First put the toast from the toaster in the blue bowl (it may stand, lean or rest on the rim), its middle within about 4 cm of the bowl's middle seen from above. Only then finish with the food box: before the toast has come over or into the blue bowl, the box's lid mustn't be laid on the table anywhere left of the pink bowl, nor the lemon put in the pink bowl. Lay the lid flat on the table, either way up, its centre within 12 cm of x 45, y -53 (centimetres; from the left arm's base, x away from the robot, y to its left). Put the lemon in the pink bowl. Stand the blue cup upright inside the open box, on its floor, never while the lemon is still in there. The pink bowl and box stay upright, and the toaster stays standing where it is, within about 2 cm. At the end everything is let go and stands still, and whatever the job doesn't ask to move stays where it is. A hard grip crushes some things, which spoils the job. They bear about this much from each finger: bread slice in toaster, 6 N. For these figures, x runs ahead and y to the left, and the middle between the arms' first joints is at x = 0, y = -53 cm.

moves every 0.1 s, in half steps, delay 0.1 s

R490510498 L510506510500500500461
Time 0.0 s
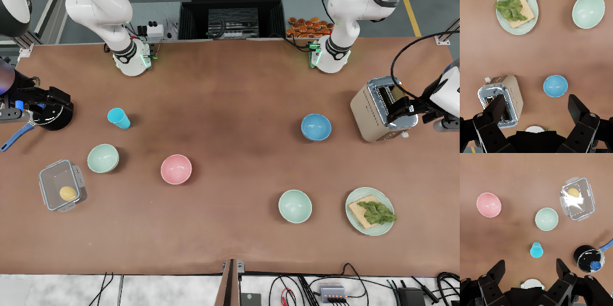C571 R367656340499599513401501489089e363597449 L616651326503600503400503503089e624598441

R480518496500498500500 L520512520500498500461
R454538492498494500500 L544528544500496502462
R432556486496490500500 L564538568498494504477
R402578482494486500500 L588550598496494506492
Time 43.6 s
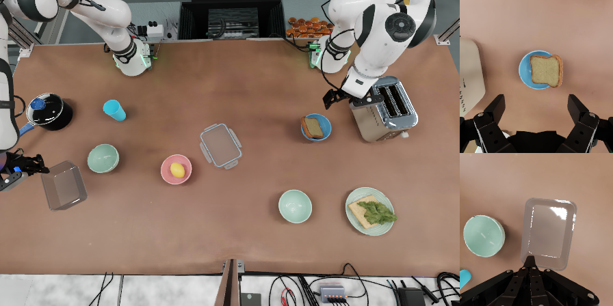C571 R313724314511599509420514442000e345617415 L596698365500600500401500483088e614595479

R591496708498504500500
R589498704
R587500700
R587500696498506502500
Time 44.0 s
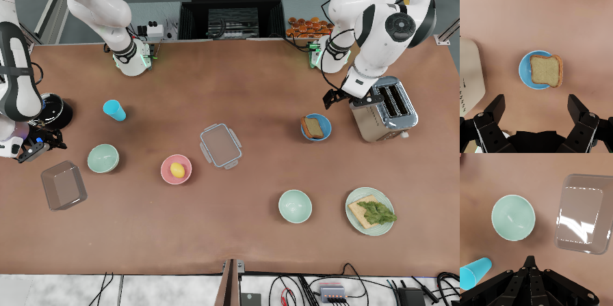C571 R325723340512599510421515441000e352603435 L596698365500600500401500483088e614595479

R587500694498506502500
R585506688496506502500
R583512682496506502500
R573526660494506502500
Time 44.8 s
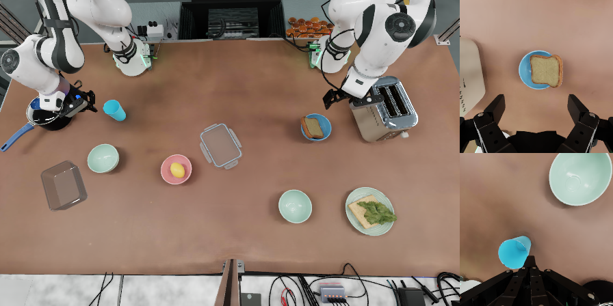C571 R345729382511599510421515440008e363595471 L596698365500600500401500483088e614595479

R514518520496508500523
R512508512498508498510
R512504508498508498500
R512504508498508498500
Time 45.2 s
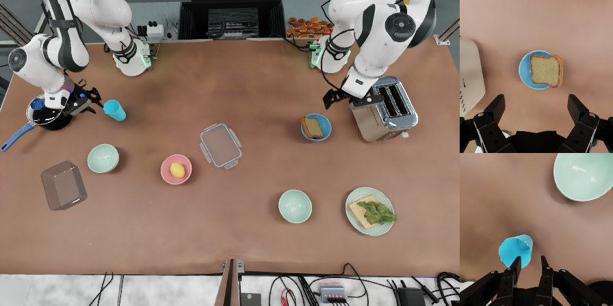C571 R345731385510599509421514440038e363595472 L596698365500600500401500483088e614595479

R512504508498508498500
R512504508498506498500
R510502508
R506498506
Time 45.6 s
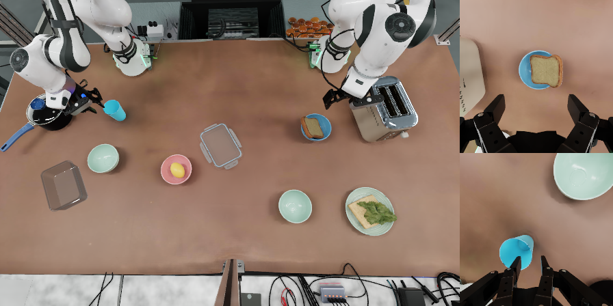C571 R346732385510599509420514442038e363595472 L596698365500600500401500483088e614595479

R502496504
R500494502
R500496500
hold
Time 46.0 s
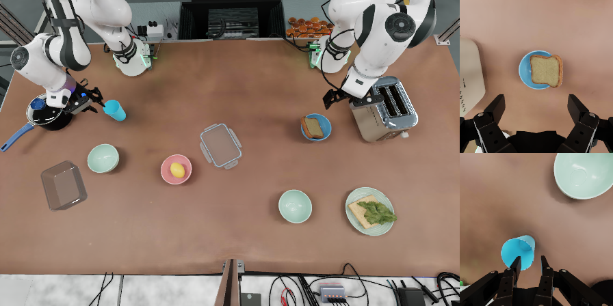C571 R347732386511599508419514443038e363595474 L596698365500600500401500483088e614595479

hold
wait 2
R500514500
R500526502
R502548504
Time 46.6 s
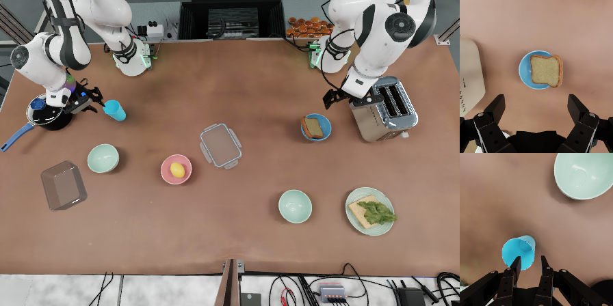C571 R347732386511599508419514443038e363595474 L596698365500600500401500483088e614595479

R502568506
R502572504
R500570502
R498558498
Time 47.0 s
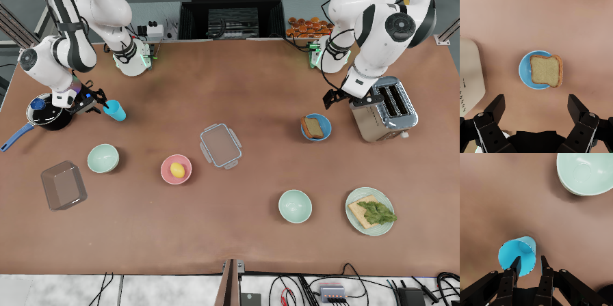C571 R348737387511599506418513444038e363595472 L596698365500600500401500483088e614595479

R498548496
R498534494
R498524494
R498516494502496500462
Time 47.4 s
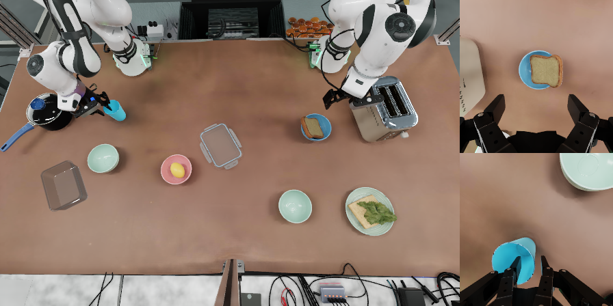C571 R348743388511599507418513444038e361595465 L596698365500600500401500483088e614595479

R496512494500496500462
R496512494500496500463
R498512494502496498480
R498510496502498498494
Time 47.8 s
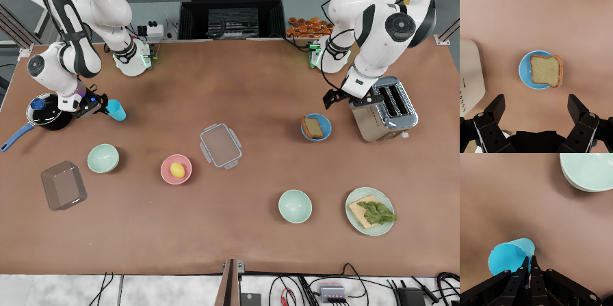C571 R348744388511599507419513443006e361595464 L596698365500600500401500483088e614595479

R500510498502498498494
R500508498502500500494
R502508498
R502506500
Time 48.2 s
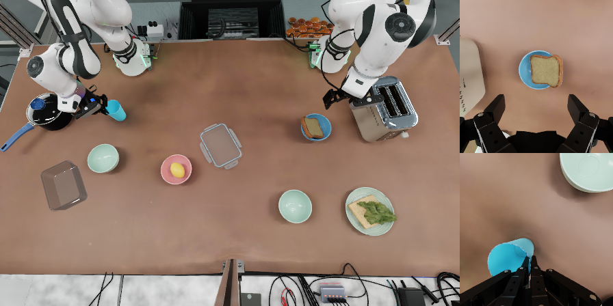C571 R347745387511599507419513442006e361595463 L596698365500600500401500483088e614595479

R502506500
R502506500
R502490500
R502476502
R502438502
R502402502
R492364482
R480336466498504504494
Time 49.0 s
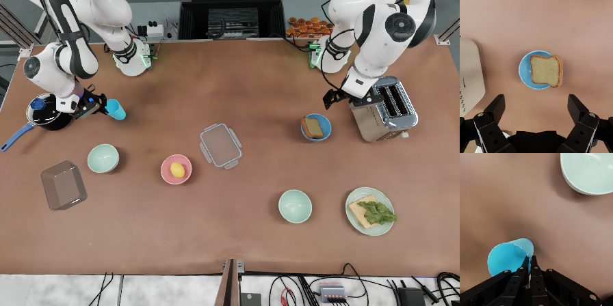C571 R348740386513599509420516442006e361595465 L595698365500600500401500483088e614595479

R452358426498506506494
R428394394500508506494
R410438368502508506494
R400472352508506506494
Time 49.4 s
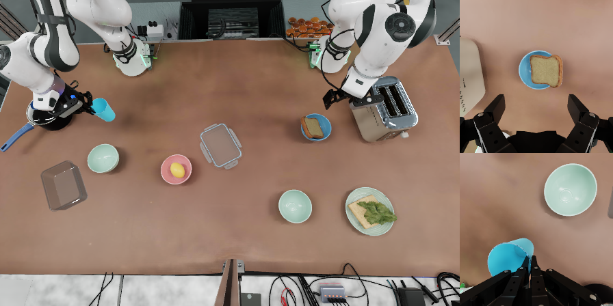C571 R345722374514599504420514442006e362595469 L596698365500600500401500483088e614595479

R395496340510504506494
R395504334512504504494
R395502332510502504494
R397494332510502502494
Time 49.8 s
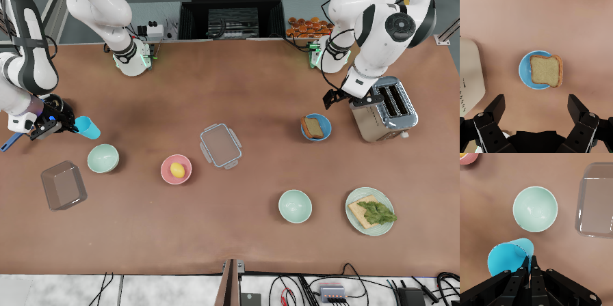C571 R332721350513599504418513445006e356598448 L596698365500600500401500483088e614595479

R399484332508502502494
R401478332506502502494
R403476332
R405476332504504500494
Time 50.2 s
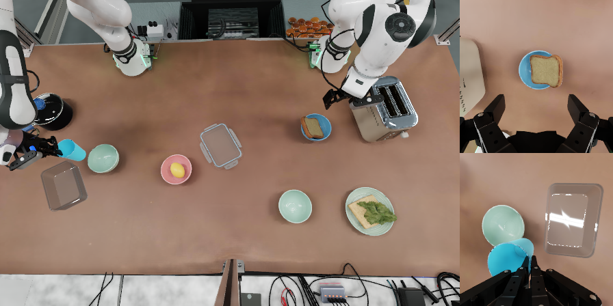C571 R319723325511599506417513446006e350609425 L596698365500600500401500483088e614595479

R414480348
R420484362
R438488396
R450488424500506498494
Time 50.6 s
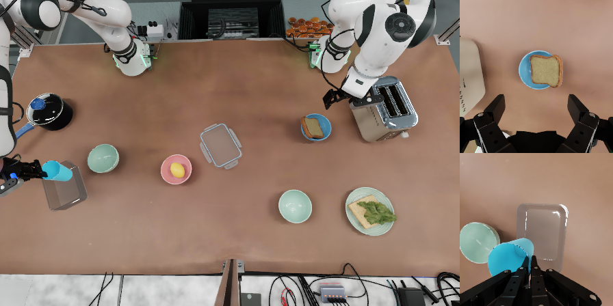C571 R309725304511599508417513446006e344625408 L596698365500600500401500483088e614595479

R466478456500506498494
R476466478500506498494
R482456492500506498494
R486450500500506498494
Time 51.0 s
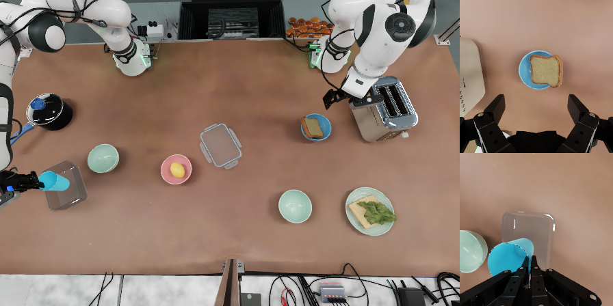C571 R305730296511599508417513446006e341636401 L596698365500600500401500483088e614595479

R488450504500506498494
R488452506500506498494
R488460506500506498494
R494472506
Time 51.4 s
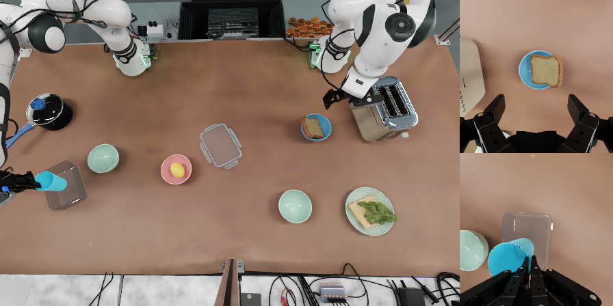C571 R304726296511599507417514446006e340636400 L596698365500600500401500483088e614595479

R500484506
R504494504
R506502504
R504504504
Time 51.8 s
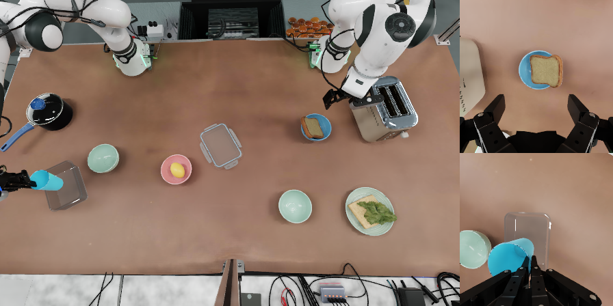C571 R304723296513599507416514448006e339636401 L596698365500600500401500483088e614595479

R500504504
R498504506
R498504506
R498504504
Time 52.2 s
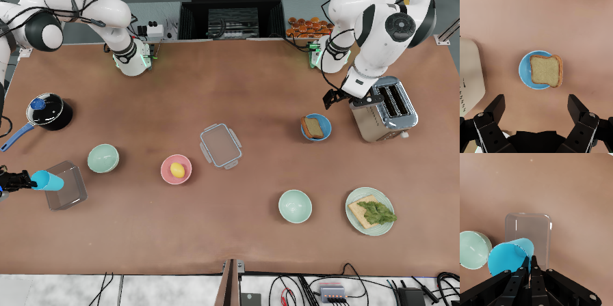C571 R304723296513599507416515448006e339636401 L595698365500600500401500483088e614595479

R498502504
hold
hold
R496498500
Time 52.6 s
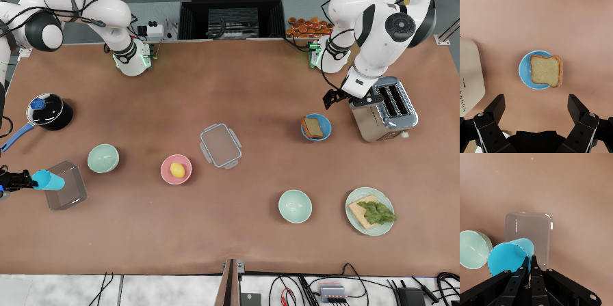C571 R304724297513599508416515448006e339636401 L595698365500600500401500483088e614595479

R496498500
R496500500
hold
hold
hold
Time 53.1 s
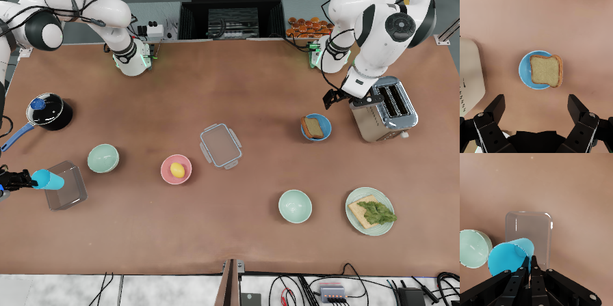C571 R304723297512599508416515448006e339635401 L595698365500600500401500483088e614595479

hold
hold
hold
hold
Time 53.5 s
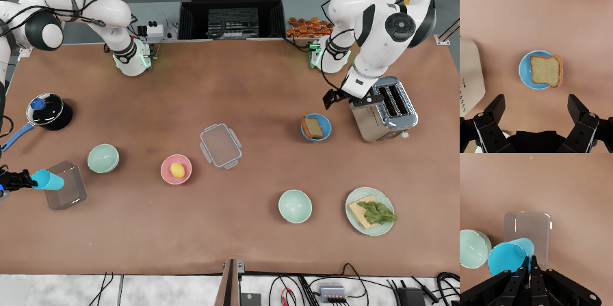C571 R304724297512599507416514448006e339635401 L595698365500600500401500483088e614595479

R500514498
R500528498
R500556498
R500580498
R500592496
R498596494
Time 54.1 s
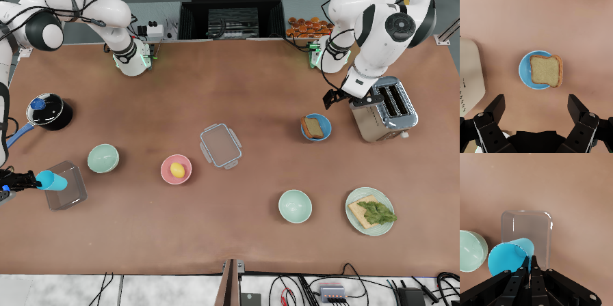C571 R304730297512599507415514448006e339636401 L595698365500600500401500483088e614595479

R498578492
R498558490
R500540490
R500530490
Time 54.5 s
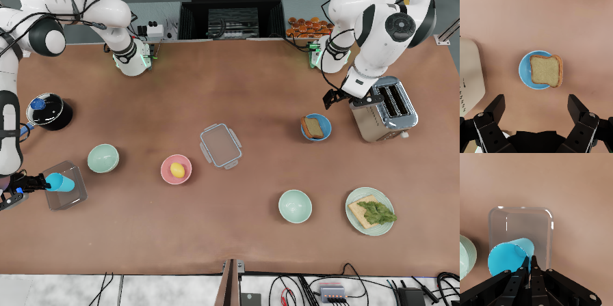C571 R304741298511599508415514449006e339639399 L595698365500600500401500483088e614595479

R502522490
R502516490
R502512490
R502512490
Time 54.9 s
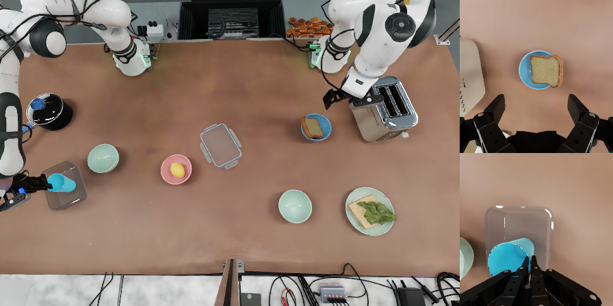C571 R304743298511599508415514449006e339640399 L595698365500600500401500483088e614595479

R502512490498498498526
R502512490498498498526
R502510490500498498526
R502508492500498498514
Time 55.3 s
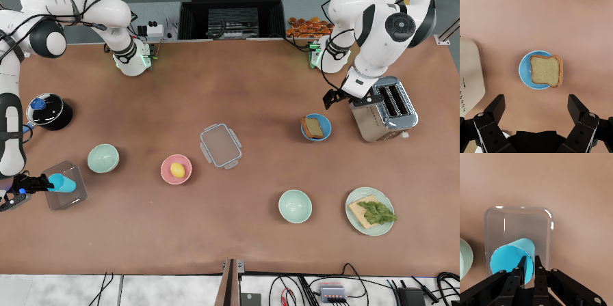C571 R304744298511599508415513449024e339640399 L595698365500600500401500483088e614595479

R500504492
R498500492
R498498492
R498496496
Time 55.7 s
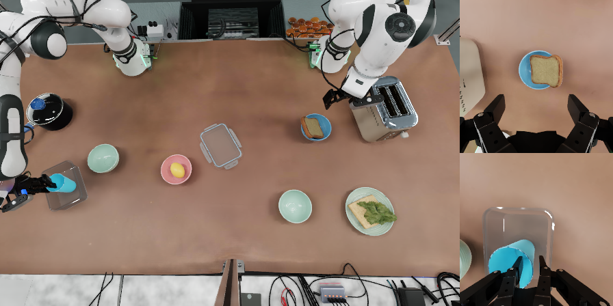C571 R304745297511599508416514448032e339641398 L595698365500600500401500483088e614595479

hold
hold
R502498504
R500482504
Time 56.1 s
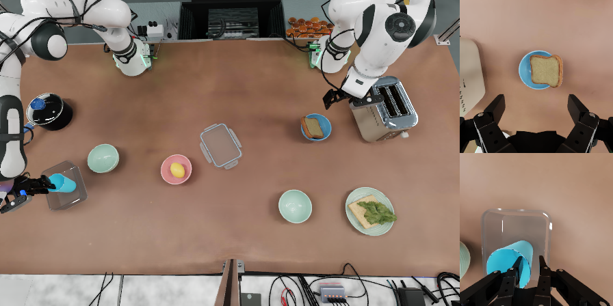C571 R303744296511599507416513448032e339642398 L595698365500600500401500483088e614595479

R498468500
R494440498
R492418496
R490388496
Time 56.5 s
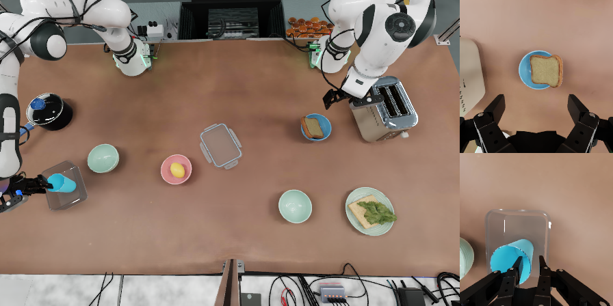C571 R303740296512599508416514448032e338642398 L595698365500600500401500483088e614595479

R488364496
R488358496500500500540
R486364496500500502540
R488396498500502502540
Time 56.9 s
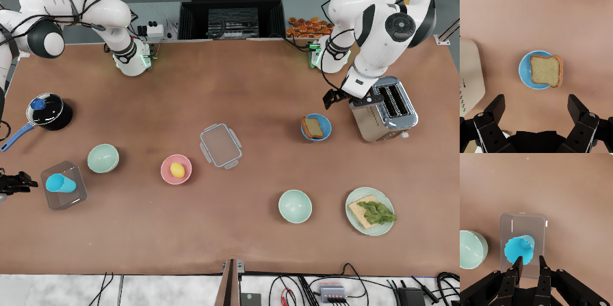C571 R301721294513599508416515448039e337640399 L595698365500600500401500483088e614595479

R490428496500502502540
R494464498500502502529
R498488496500502502517
R500504496
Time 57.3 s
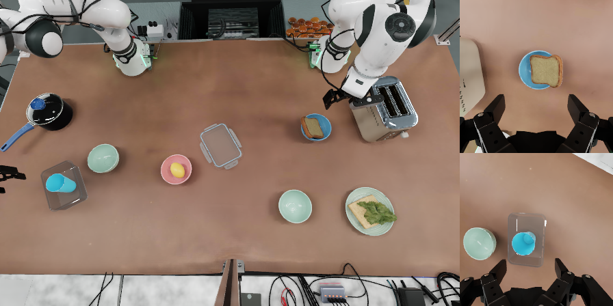C571 R300709294513599507416515447087e336640400 L595698365500600500401500483088e614595479

R500508498
R500506498
hold
R498498496
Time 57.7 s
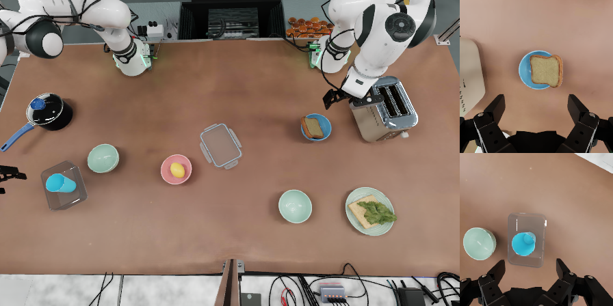C571 R300710294513599507416515447089e336641399 L595698365500600500401500483088e614595479

R498496496
hold
hold
hold
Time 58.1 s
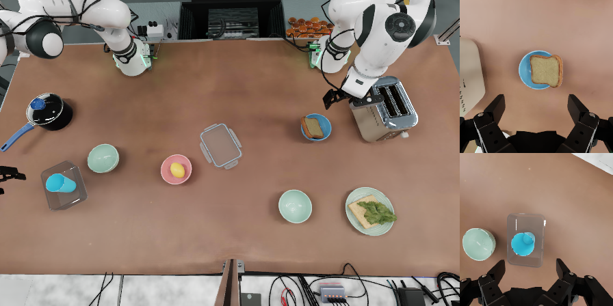C571 R300709294512599507416514448089e336641399 L595698365500600500401500483088e614595479

hold
hold
hold
hold
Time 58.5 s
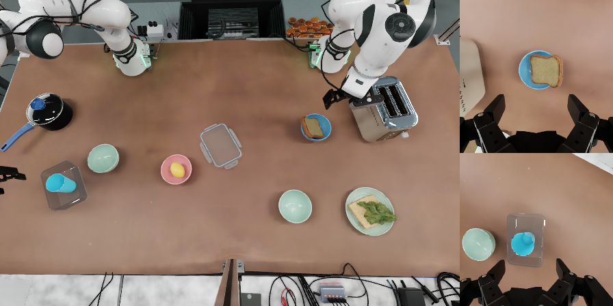C571 R299710294512599507416514448089e336641399 L595698365500600500401500483088e614595479

hold
hold
hold
hold
